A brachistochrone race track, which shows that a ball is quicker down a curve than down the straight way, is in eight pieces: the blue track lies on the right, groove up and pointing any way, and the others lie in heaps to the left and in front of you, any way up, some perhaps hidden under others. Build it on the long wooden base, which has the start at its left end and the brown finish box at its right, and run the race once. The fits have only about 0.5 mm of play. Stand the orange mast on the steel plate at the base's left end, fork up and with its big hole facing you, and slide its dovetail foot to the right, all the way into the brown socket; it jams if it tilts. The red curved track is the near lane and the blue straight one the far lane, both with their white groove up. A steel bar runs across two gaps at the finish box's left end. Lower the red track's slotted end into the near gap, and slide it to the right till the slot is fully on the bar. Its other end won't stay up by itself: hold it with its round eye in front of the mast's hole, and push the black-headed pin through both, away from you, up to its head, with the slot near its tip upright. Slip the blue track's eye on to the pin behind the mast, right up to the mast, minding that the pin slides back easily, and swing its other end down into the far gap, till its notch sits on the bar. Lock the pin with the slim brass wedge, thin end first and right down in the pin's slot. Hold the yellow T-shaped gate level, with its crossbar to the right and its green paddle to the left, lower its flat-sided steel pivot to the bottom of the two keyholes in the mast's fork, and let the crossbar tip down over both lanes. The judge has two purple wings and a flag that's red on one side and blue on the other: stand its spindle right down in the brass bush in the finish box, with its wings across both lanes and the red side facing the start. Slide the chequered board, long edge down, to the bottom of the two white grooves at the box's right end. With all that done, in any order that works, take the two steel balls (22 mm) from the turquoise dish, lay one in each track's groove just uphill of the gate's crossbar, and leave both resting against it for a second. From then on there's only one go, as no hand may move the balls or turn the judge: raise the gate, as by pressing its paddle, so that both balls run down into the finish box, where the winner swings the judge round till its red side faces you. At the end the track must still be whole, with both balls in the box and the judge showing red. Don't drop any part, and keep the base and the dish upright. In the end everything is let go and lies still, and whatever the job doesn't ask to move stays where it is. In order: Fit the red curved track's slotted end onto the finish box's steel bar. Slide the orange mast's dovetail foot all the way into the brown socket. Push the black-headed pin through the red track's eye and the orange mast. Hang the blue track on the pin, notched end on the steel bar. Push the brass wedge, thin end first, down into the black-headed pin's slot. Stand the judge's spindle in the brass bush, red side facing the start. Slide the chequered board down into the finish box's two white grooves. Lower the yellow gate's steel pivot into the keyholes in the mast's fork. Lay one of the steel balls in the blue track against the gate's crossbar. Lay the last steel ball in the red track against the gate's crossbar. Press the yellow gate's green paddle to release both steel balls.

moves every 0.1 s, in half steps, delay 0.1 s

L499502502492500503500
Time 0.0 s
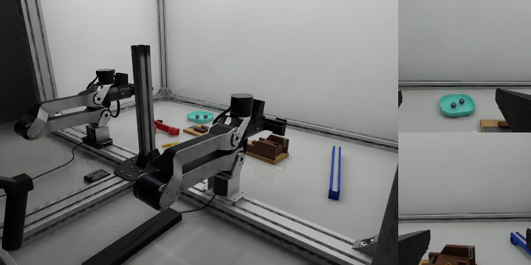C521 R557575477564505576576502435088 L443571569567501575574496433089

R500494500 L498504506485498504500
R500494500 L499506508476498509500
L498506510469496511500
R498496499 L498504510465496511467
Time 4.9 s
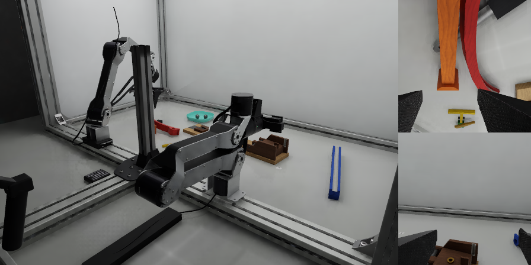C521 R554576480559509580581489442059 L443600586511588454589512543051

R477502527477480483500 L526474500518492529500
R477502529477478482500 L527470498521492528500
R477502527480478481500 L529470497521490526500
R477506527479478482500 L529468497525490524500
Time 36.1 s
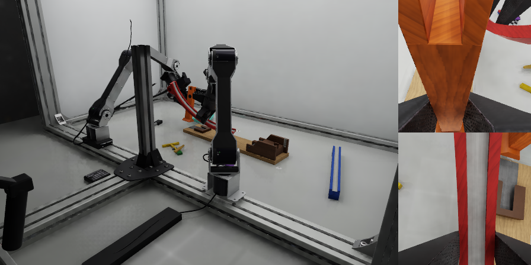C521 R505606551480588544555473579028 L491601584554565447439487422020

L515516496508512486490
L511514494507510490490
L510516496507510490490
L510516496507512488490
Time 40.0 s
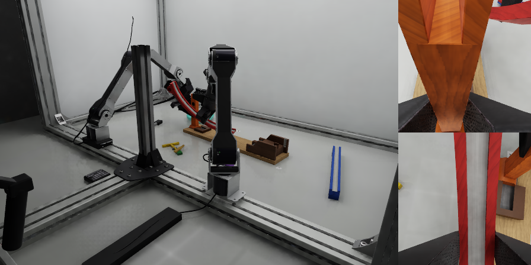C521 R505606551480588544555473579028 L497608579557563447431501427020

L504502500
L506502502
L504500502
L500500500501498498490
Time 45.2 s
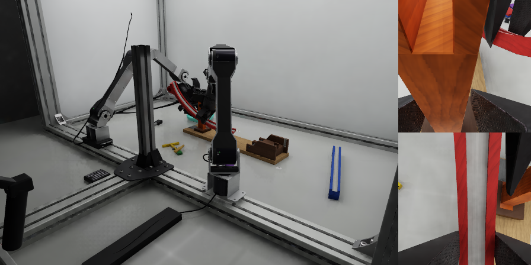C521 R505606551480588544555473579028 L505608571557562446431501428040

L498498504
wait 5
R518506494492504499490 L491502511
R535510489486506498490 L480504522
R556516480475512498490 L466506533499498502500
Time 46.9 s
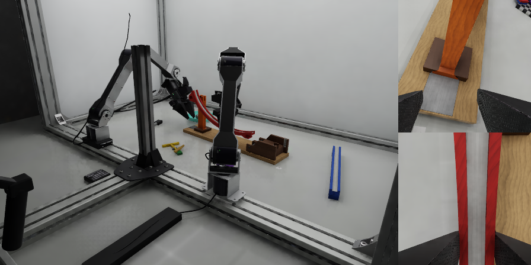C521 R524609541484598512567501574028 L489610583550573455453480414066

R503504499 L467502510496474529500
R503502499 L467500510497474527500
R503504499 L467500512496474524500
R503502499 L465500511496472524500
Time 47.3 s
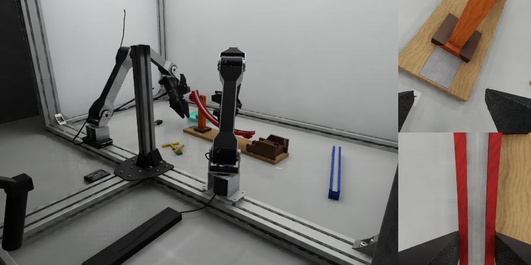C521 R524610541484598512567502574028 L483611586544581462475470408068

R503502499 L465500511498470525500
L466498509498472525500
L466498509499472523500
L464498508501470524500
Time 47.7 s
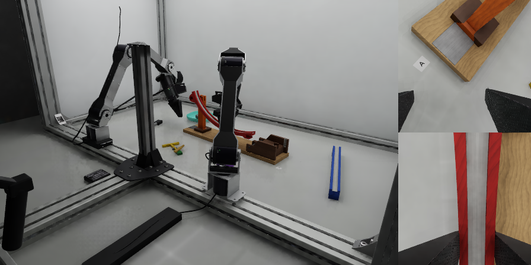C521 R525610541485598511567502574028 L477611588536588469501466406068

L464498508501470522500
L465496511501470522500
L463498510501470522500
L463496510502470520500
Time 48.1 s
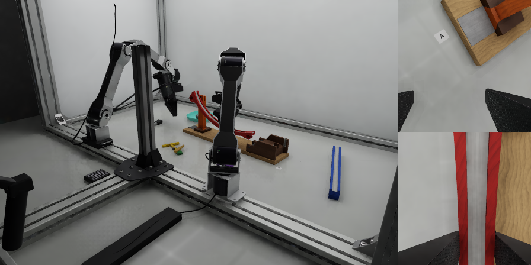C521 R525610541485598511567502574028 L470610591528593477528469409068

L464494508502468520500
L462494508503468519500
L462494508503468519500
L462494508503468519500
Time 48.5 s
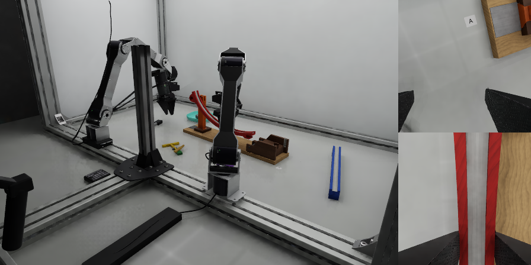C521 R525610541485598511567502574028 L462609593520597485553476418068

L462492508505468519500
L462490508506468518500
L462490508506468516500
L460492507506468516500
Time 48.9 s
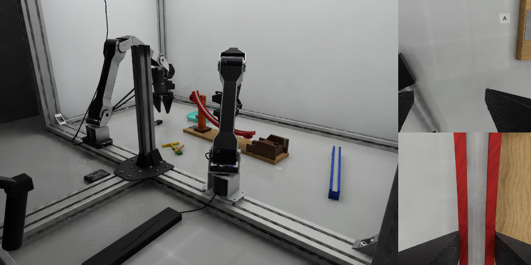C521 R525610541485598511567502574028 L455608596511599492573487433068

L464492504506470516500
L476494501504480510500
L480496500503486508500
L480496502503484508500
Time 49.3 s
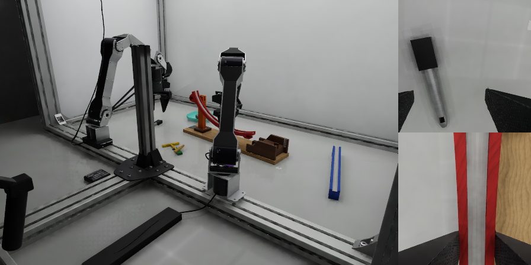C521 R525610541485598511567502574028 L450606596504600497584495446068

L480494502503484508500
L482494501504486506500
L487496499503492503500
L489498500503494503500
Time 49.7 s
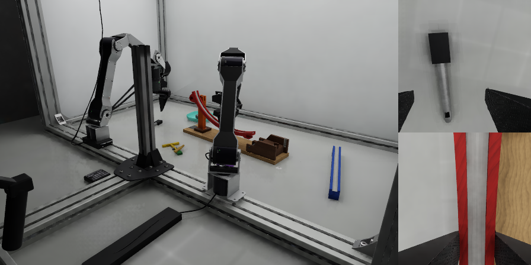C521 R525610541485598511567502574028 L447605597501600499589499454068

L486496503504490506500
L486496503504488506500
L491496501503494503500
L496500498
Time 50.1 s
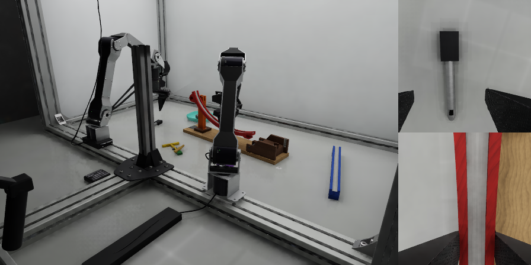C521 R525610541485598511567502574028 L445605597498600501591502460068

hold
hold
hold
hold
hold
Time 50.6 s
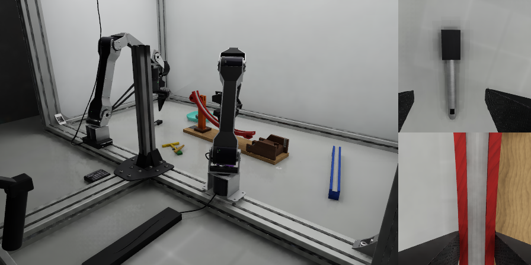C521 R525610541485598511567502574028 L445605597497600501591503460068

hold
L506514516498500499480
L514528532499500497480
L522546546499498497489
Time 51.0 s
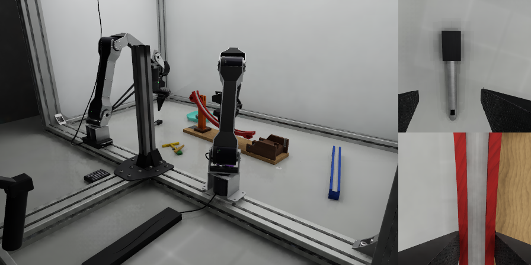C521 R525610541485598511567502574028 L446607600497600501592503460050

L522550546
L517540536500500496500
L513534525
L511534520
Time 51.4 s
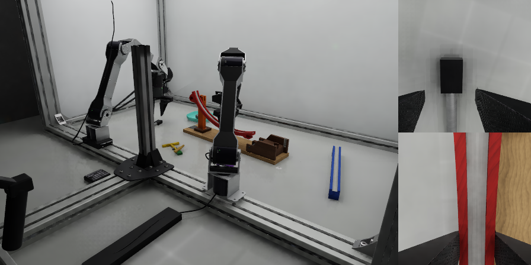C521 R525610541485598511567502574028 L448615606498600501592502461049

L510532517497502497500
L508528512
L504522510
L504520506
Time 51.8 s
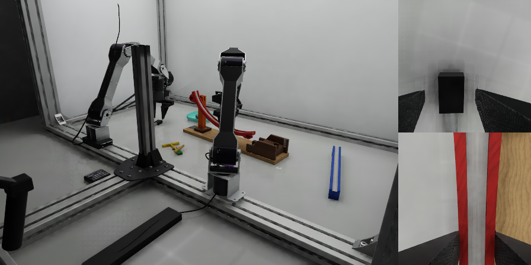C521 R525610541485598511567502574028 L449620609499600500592501461049

L504520502
L503520499
L501518498
L501516498
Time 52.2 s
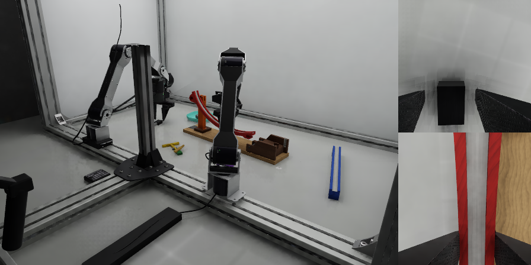C521 R525610541485598511567502574028 L450623609499600501592501461049

L503518499
L501514498
L502510496
L503506499
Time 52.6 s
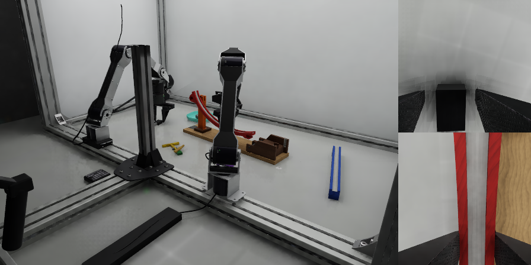C521 R525610541485598511567502574028 L449624609499600501592501461049

L503504499
L503504499
L503504499
L500504500
hold
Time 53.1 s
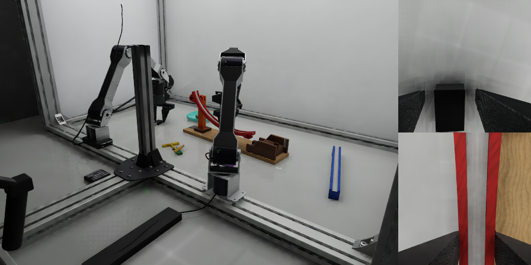C521 R525610541485598511567502574028 L450625609500600500592501460049

hold
hold
hold
L500500500501500498460
L502500501501500498460
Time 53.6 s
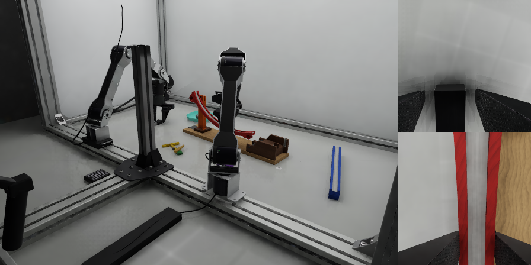C521 R525610541485598511567502574028 L450625609500600500592500460035

L499500497500500500466
L500498500500500500476
L500500500500500500475
L500500500500500500475
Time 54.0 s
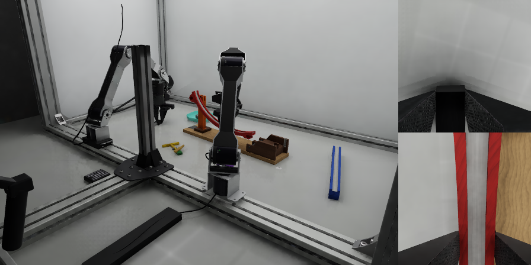C521 R525610541485598511567502574028 L450625609500600500592500460026

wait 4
L500488500
L500474500
L502456501
L507438505
L506438507
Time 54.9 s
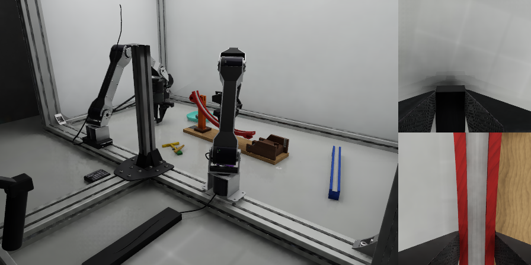C521 R525610541485598511567502574028 L449619608499600499592500460026

L505444504
L503468503503544499490
L503484503503590499490
L501494503500604500490
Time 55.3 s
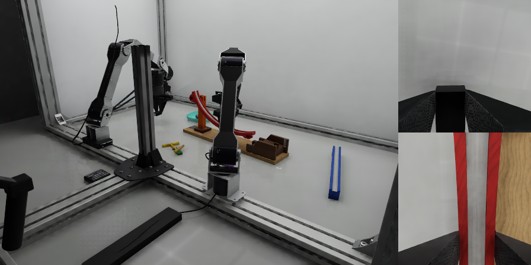C521 R525610541485598511567502574028 L450613609500600500574500432026

L501496503500606500490
L501496503500604500490
L502496501500604500490
L502498501500606500490
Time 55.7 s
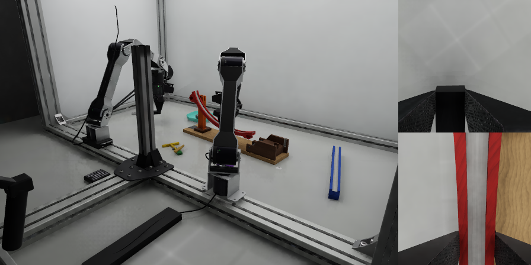C521 R525610541485598511567502574028 L450612609500600500502500400026

L502498501500606500490
L502498501502604501490
L502498501502604501490
L508502482500564500490
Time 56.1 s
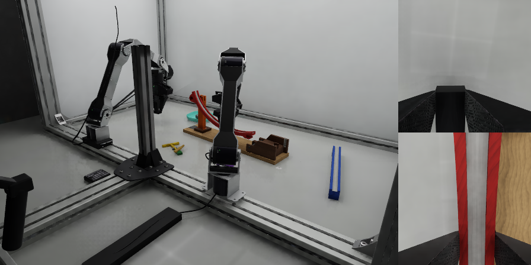C521 R525610541485598511567502574028 L450612609500600500429500429026

L512508462500522500490
L514510441503512499490
L513510429503514499490
L506510440500512500490
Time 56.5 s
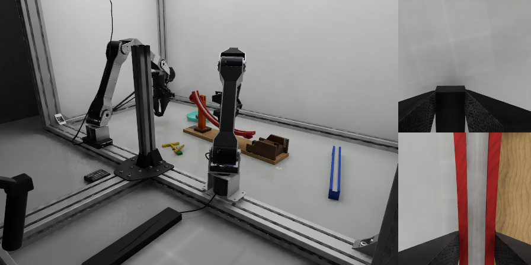C521 R525610541485598511567502574028 L453614599501600501421501439026

L502516440499512502490
L501518442502512501490
L501516442500510500490
L497520455500508500490
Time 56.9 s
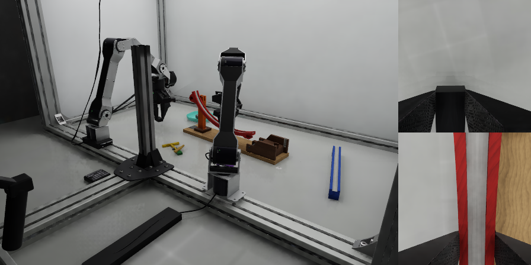C521 R525610541485598511567502574028 L453617588501600500416500446026

L495522470502506501490
L497520477
L501512483503504499490
L501510492
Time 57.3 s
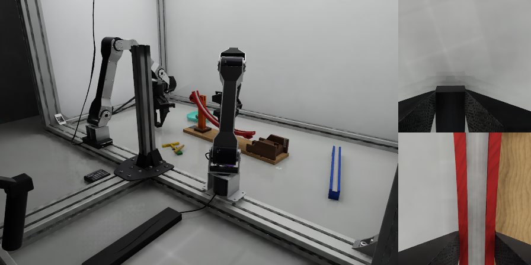C521 R525610541485598511567502574028 L452621582500600500414500449026

L501512498
L500514500
L500514500
L500510500
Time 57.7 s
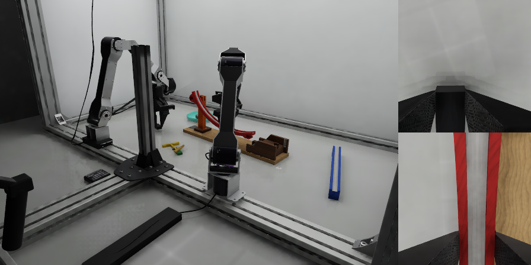C521 R525610541485598511567502574028 L452623582501600501414502449026

L500510500
L502510501
L502508501
L502504501
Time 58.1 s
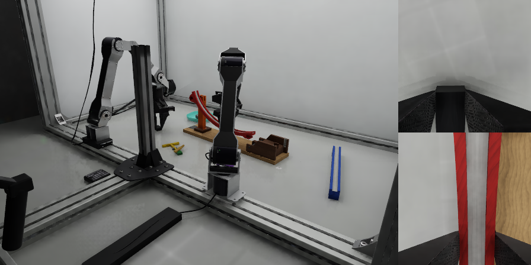C521 R525610541485598511567502574028 L452625582501600501414501449026

hold
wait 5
L502502501500500500522
L502502501500500500522
L500502500498500499518
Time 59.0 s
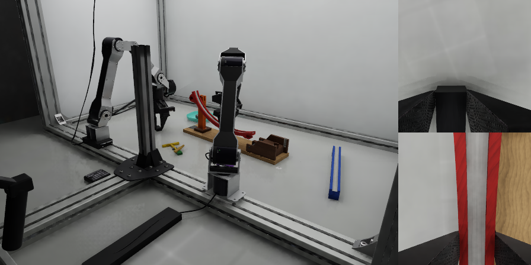C521 R525610541485598511567502574028 L453625582501600501414502450044

hold
hold
hold
hold
hold
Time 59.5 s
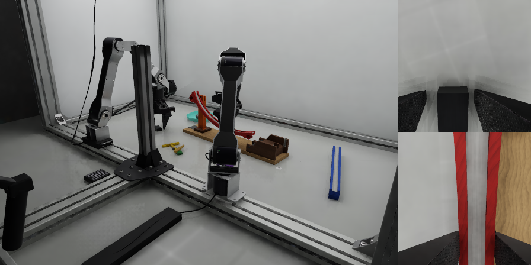C521 R525610541485598511567502574028 L453626582501600501414502450047

hold
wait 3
R503482497507498503490 L500484500
R507464494515496506490 L500470500
R515436491528494510490 L503454503502496501500
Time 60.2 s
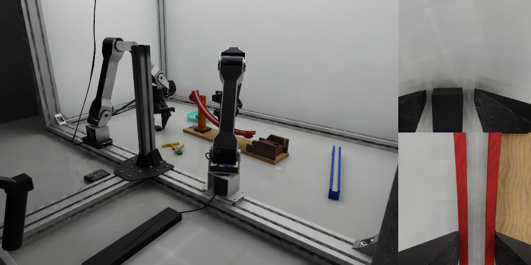C521 R525608540483597514566500576028 L452624581500600499414499449047

R522420485535492510490 L506442507504492500500
R525412478537494509490 L505454504506484502500
R524414475538494508490 L503466503507478505500
R517438481529496504490 L502482501505486504500
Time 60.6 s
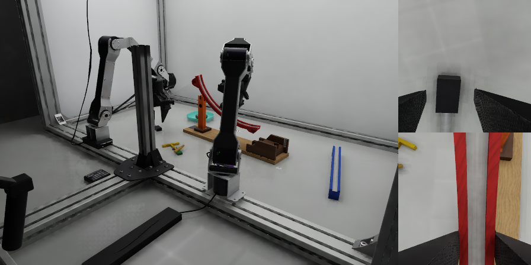C521 R528594537474590535561487578028 L452616581498600500420499440047

R514444478525496502490 L501494498507480505500
R513442475528494501490 L499502497508468508500
R519460476517502501490 L499504493509466508522
R525478482507510499490 L498504495509464508522
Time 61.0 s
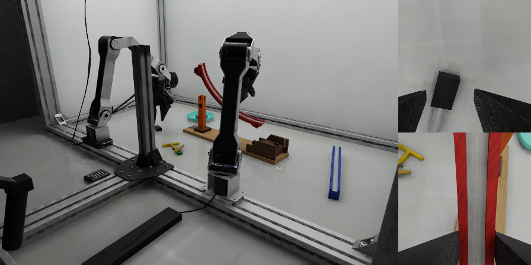C521 R531585532472584546559478577028 L452615581494600504435499424057

R525510498490516498490 L496504494509464508511
R527530507477524497490 L498502495509466508500
R525548508469524496490 L497504492511466509500
R522550509469524496490 L498504495511466509500
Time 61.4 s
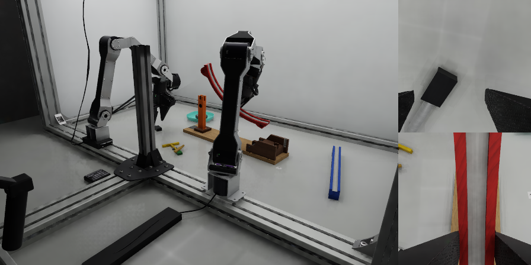C521 R537589532481590539570484570028 L452616580488599508458502409068

R520550509469522496490 L498504495512466507500
R521548507472522495490 L498504495512466507500
R517540505476518494490 L497502497515466506500
R512534503481512494490 L497502497515466506500
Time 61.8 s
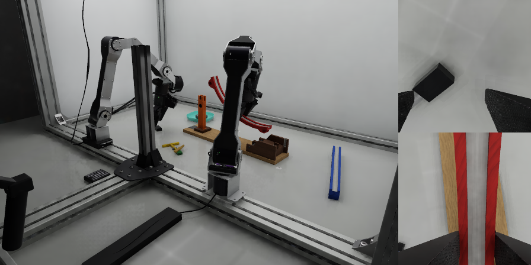C521 R541598532490597524580494560028 L451616579481598512483509402068

R506518502491506496490 L499502497516466504500
R499506502 L500502496516468504500
L498502495518468503500
L498502495518468503500
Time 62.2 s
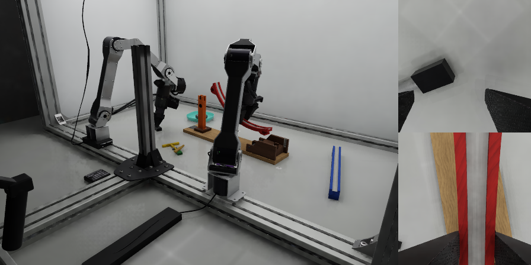C521 R542600533492598520581495558028 L451616578476596517509520402068

L499502497519468502500
L499500497519468502500
L499500497519468502500
L499500497520470500500
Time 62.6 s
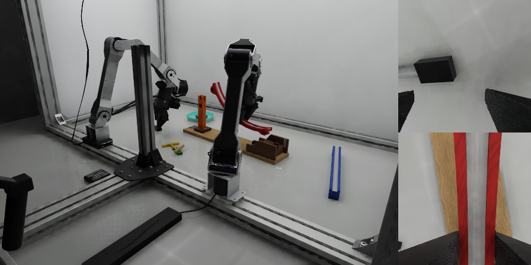C521 R542600533492598520581495558028 L451616578471593522533532411068

L501500498520470498500
L501498498522470499500
L501498498522470499500
L502498496522470499500
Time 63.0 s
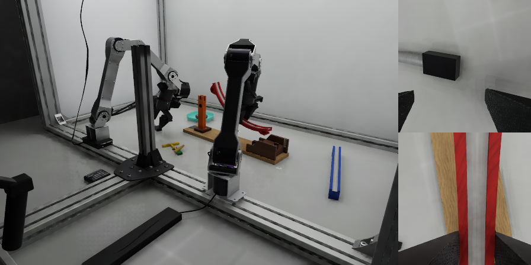C521 R542600533492598520581495558028 L451616577467590528554543427068

L501498498523470497500
L503498499524472495500
L503496499525472493500
L502498496525472493500
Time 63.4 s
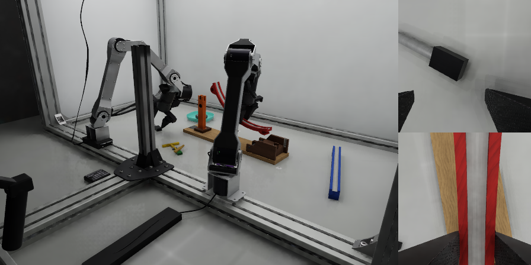C521 R542600533492598520581495558028 L452615577464587535571550450068

L502498496525474493500
L502498496525474493500
L503496499525474493500
L503496499525474491500
